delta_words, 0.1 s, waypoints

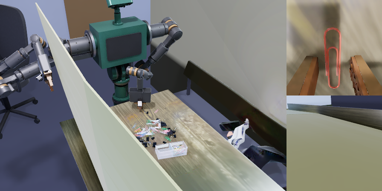R -468 728 1147, 38 64 -67, -28 77 58, 72. L -21 1095 1461, -1 100 6, -100 -1 4, 20. Camera 1108, 0 56 83, 100 0 0

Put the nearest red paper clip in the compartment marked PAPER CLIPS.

R right 0 tipaway 0 close 1 L tipaway 0 close 13
